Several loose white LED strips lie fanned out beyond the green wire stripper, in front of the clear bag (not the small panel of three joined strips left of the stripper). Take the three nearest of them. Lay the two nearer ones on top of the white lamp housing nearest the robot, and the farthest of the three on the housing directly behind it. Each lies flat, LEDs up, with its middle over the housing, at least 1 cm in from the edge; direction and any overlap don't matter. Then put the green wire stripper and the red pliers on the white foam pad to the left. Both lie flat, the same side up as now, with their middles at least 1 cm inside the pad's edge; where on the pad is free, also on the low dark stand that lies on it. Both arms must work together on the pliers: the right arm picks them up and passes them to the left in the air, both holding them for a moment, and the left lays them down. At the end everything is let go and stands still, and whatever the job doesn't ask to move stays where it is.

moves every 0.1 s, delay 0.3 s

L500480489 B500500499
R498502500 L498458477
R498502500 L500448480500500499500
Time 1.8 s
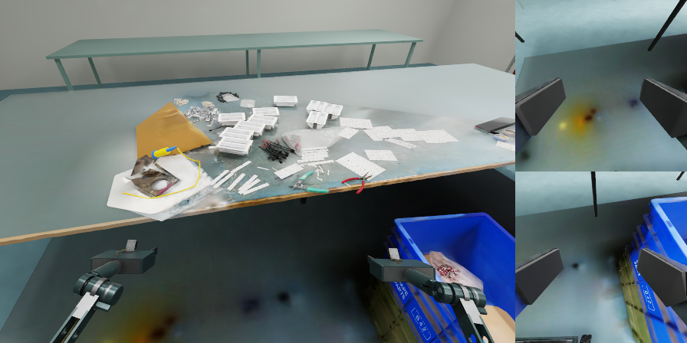C538 R607696373502568573600500498080e609650234 L398691377501564576600500499080e392650235 E500537

R498503500 L501446485500501500500
R498502501 L503446496497506501500
R498502501 L505445506493510501500
L504442512492510502500
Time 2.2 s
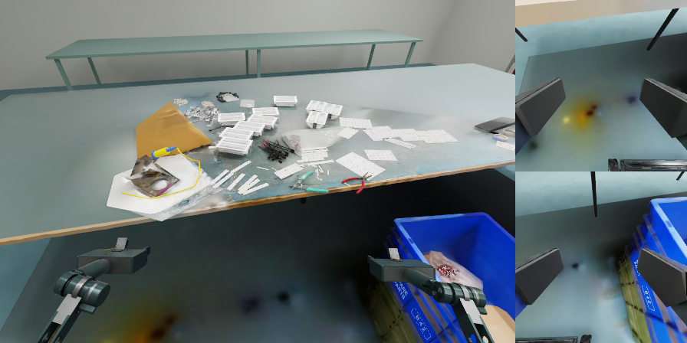C538 R607696373502568573600500498080e609649234 L398673368500566575600501499080e394649235 E500537

L507440515493509501500e609481573
R500505500 L514440515492510498495e534478576
R500506500 L511437520495510499495
R500505500 L505442518494510502500
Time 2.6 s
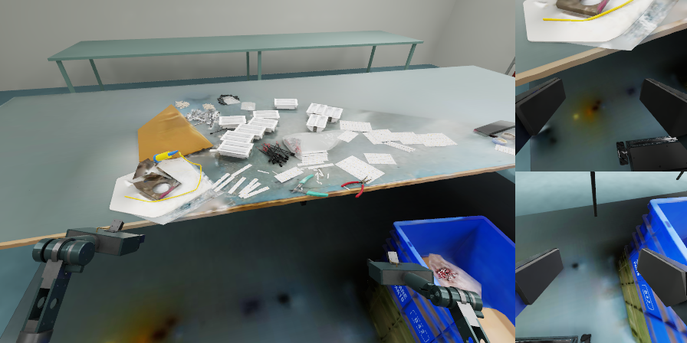C538 R608695375503568573600500496080e607645236 L400652374508577564598504482080e403642258 E500537

R500502500 L505445516493510502500e472466562
L506442517494509501495e472460560
L504442517494509502495
L505444515493510502500
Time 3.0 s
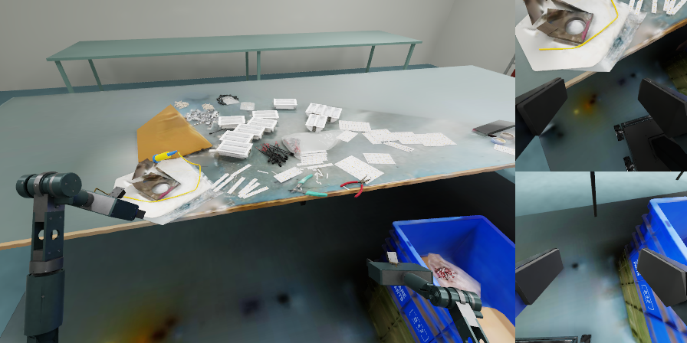C538 R607696375503568573600500496080e607645236 L405629381517584552594502466076e406630287 E500537

L506441516494510501500
L504465510497506500500
L501487504
L500498499
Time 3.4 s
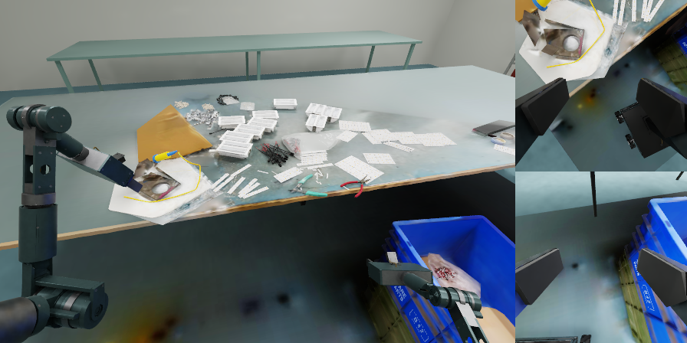C537 R607696375503568573600500496080e607645236 L408607387520590538588500453072e400614307 E500537

L500498499
L501498500
hold
hold
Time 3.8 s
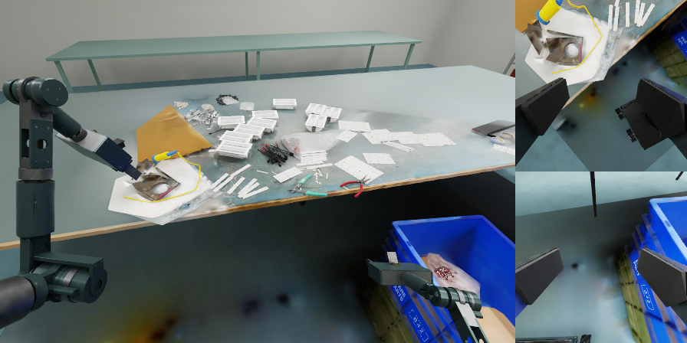C537 R607696375503568573600500496080e607645236 L408604388521590537587500452072e399607312 E500537

R497499502500500501500e501499503
R488496509499500504500e505499511
R478490517497499508500e511497524
R471484523495499511500e517494534
R468479527494499513500e521490543
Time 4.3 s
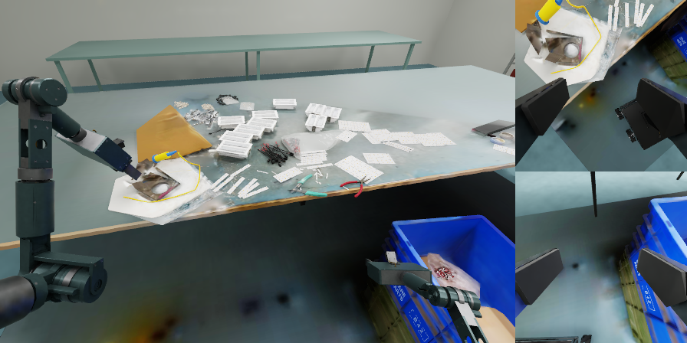C537 R605695377501569573600502496080e609645240 L408604388521590537587500451072e399607312 E500537

R468474528492500513500e525484551
R473472523488501511500e529477555
R483469519486503509500e532469558
R498466515484506506500e534461558
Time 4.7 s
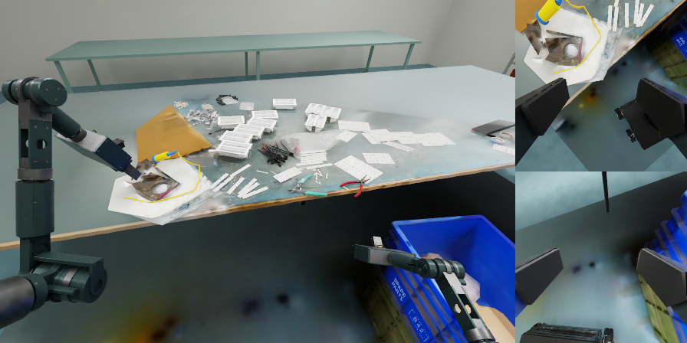C537 R590688387486575565597522496080e617640256 L408604388521590537587500451072e399607312 E500537

R512466507481509503500e535453554
R530460504481514500500e535446550
R545454501482518498500e535442541
R557451494483521496500e534438533
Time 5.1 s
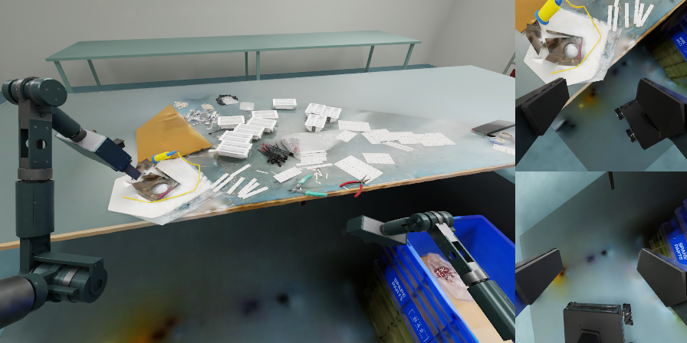C537 R587676391481588544593531480080e631624278 L408604388521590537587500451072e399607312 E500537

R565446491485524494500e533437524
R567444485485526494500e529439517
R565445480487526493500e526443509
R559449477489525494500e523450502
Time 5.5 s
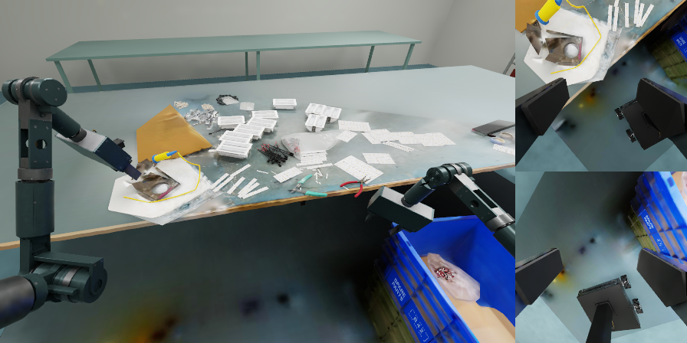C537 R609658386495598521582516445080e646600293 L408604388521590537587500451072e399607312 E500537

R551452479492523496500e519457498
R541461479493520497500e515467495
R529471484495514497500e510476496
R516483491498508498500e506486497
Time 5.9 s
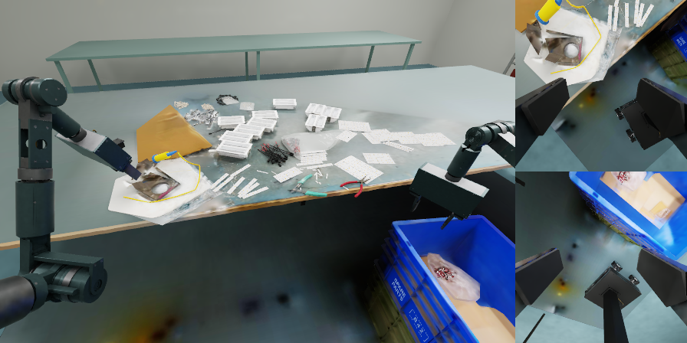C537 R634637376507600502556498417080e656580296 L408604388521590537587500451072e399607312 E500537

R506494497e503495498
R501499500
R500500500
hold
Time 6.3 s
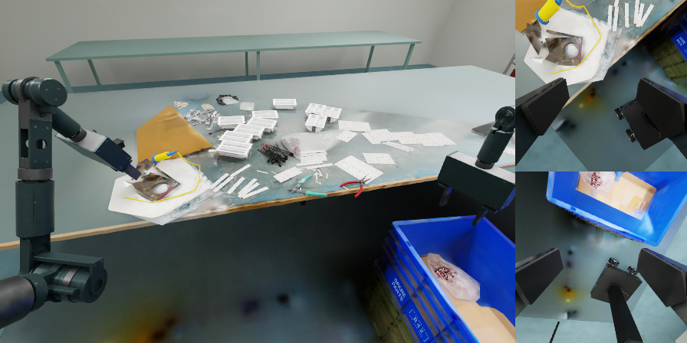C537 R642629371509599496543492410080e659572295 L408604388521590537587500451072e399607312 E500537

hold
B504502502
B509504504
B513505505
B516507506
B517507505
B518508506
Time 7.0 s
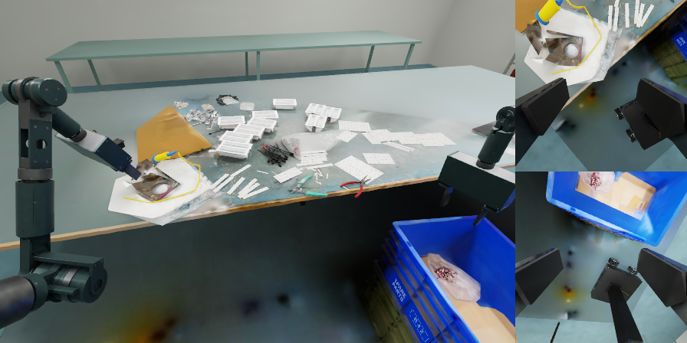C537 R642629372509599496543492410080e659572296 L408604389521590537587500451072e399607312 E500537

B518508507
B518508507
B518508507
B517507507
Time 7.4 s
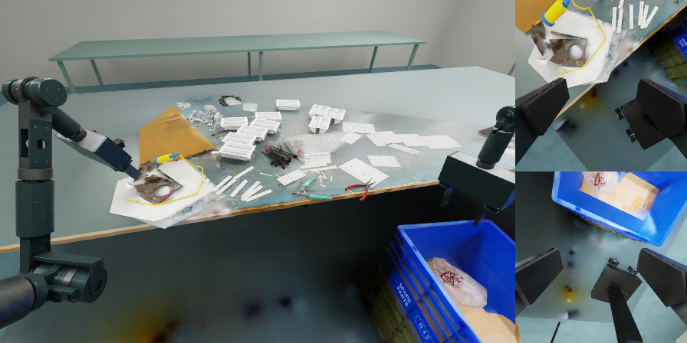C537 R638626371509599496543492410080e656569294 L404601388521590537587500451072e395604312 E500537

B517507507
B517507507
B517508507
B518508507
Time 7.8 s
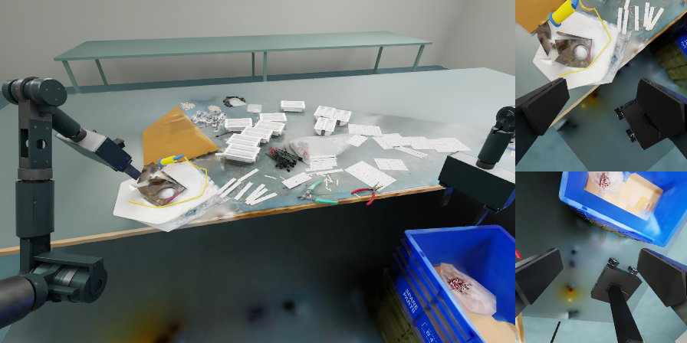C537 R642632374509599496543492410080e660575297 L408607390521590537588500452072e399610314 E500537

B518508507
B518508507
B518507507
B517507507
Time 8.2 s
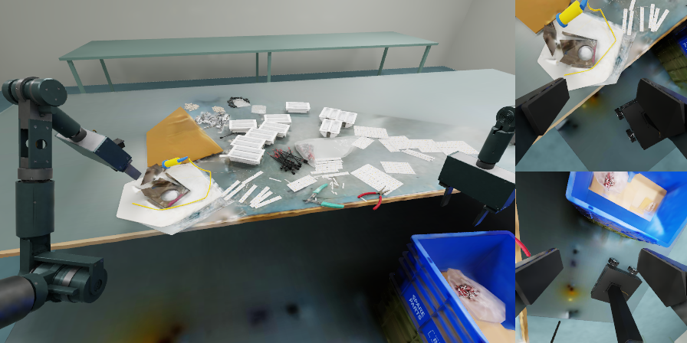C537 R642630373509599496543492410080e659573296 L407605389521590537587500451072e398608313 E500537

B517507507
B517508507
B517508507
B518508507
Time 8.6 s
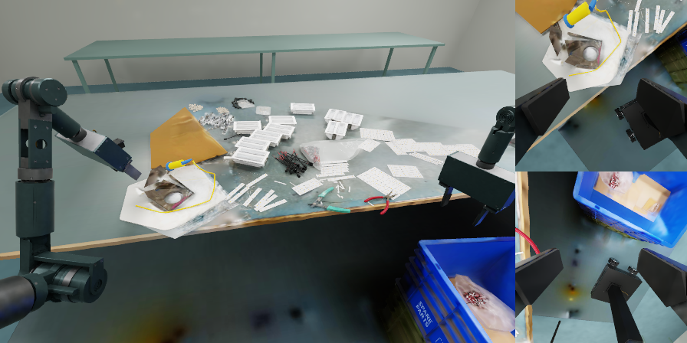C537 R641630371509599496543492410080e658573294 L407605387521590537587500451072e398608311 E500537

B518508507
B518508507
B518508507
B517507507
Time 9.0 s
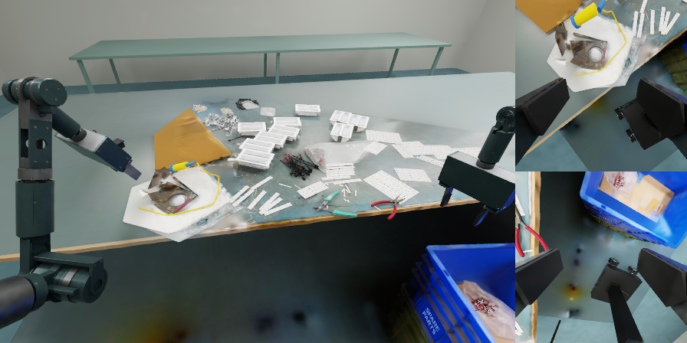C538 R645633366509599496544492410080e663576289 L411608381521590538588500452072e402611305 E500537

B517507507
B517507507
B517508507
B518508507
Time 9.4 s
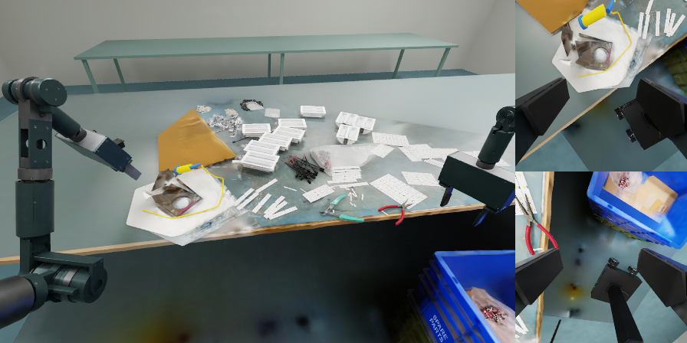C537 R643632373509599496544492410080e661574296 L408607388521590538588500452072e400610312 E500537

B518508507
B518508507
B518507507
B518507507
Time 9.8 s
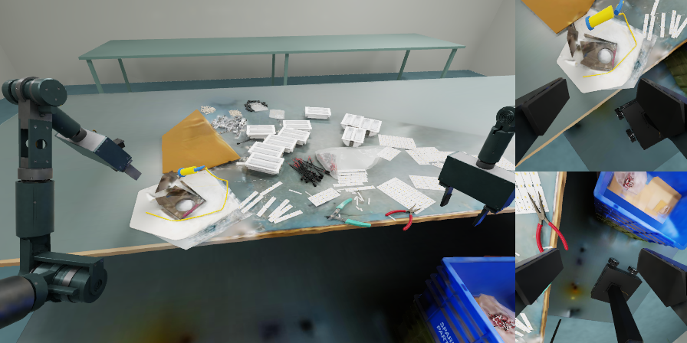C537 R644629373509599496543492410080e661572296 L410604390521590537587500451072e401607313 E500537

B517507507
B517508507
B517508508
B518508507
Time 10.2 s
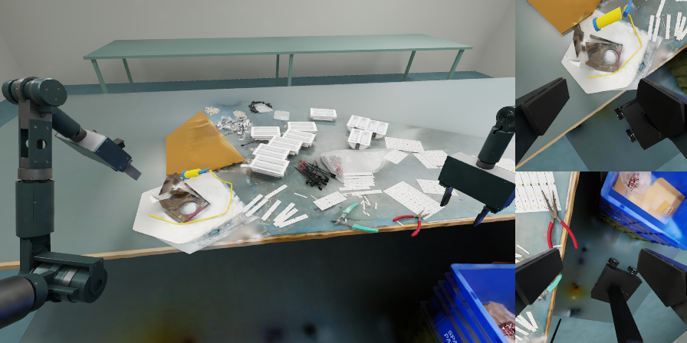C537 R641630372509599496543492410080e659573294 L407605388521590537587500452072e398609311 E500537

B518508507
B518507507
B518507507
B517507507
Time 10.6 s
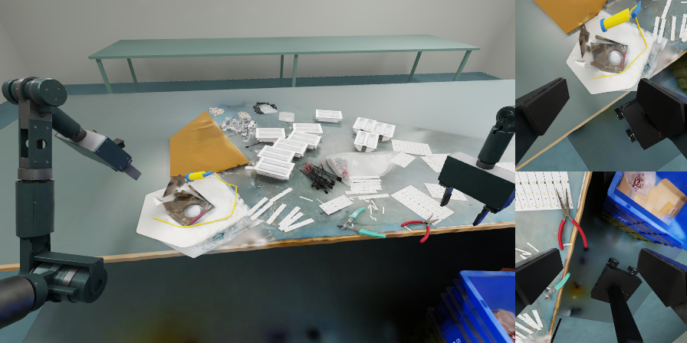C538 R644633374509599496544492411080e662575297 L409607388521590538588500453072e401611311 E500537

B517508507
B517508507
B518508507
B518507507
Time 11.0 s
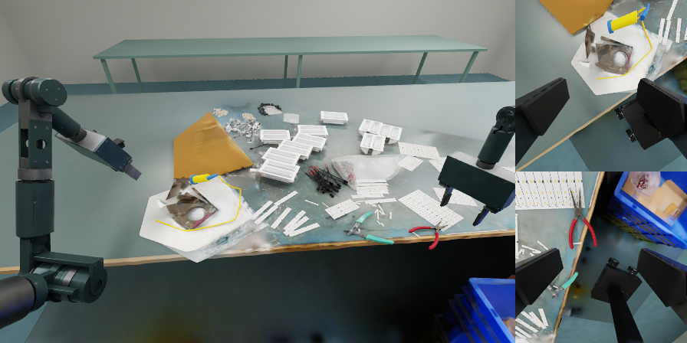C538 R641631374509599496545492411080e660573298 L407605386521590538588500453072e399609310 E500537

B518507507
B518507507
B517508507
B517508507
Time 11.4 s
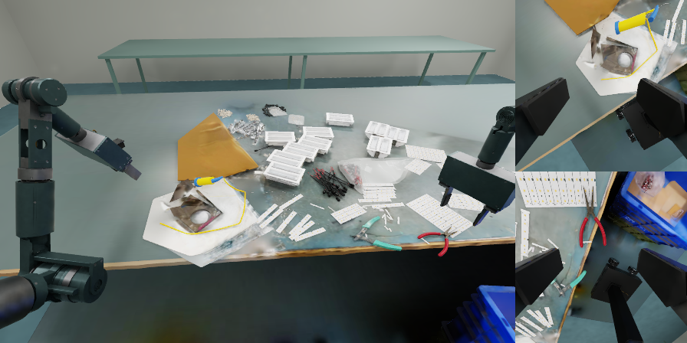C537 R641629372509599496543492410080e659572295 L407604388521590537588500452072e398607311 E500537

B517508507
B518508507
B518507507
B518507507
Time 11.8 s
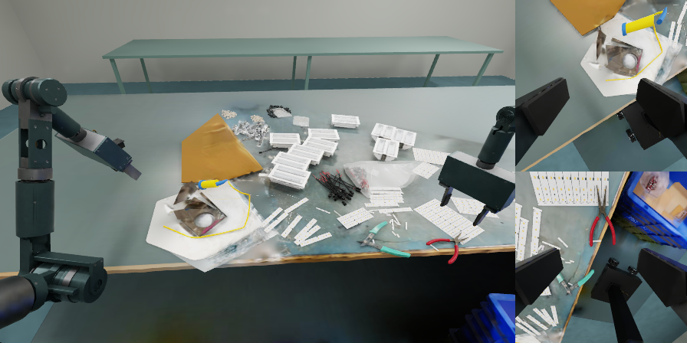C538 R642632371509599496544492410080e659575294 L407607386521590538588500452072e399610309 E500537

B518507507
B518508507
B518508507
B518508507
